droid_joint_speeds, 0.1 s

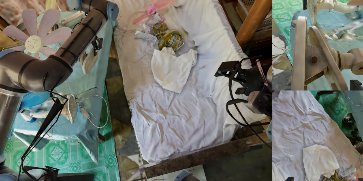R joints 59 -116 112 -94 -63 -2, 417 -332 463, 33 33 -89, 38 81 44, 88. L joints 72 -24 29 -55 -92 -6, 686 277 146, -63 17 -76, 21 98 5, 77. Camera 133 -114 1030, 37 10 -92, 12 -99 -6

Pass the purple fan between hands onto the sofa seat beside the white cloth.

[0.18, 0.21, 0.30, -0.39, 0.52, 0.94, 0.00, -0.05, -0.34, 0.49, -0.08, -0.44, -0.55, 0.58]
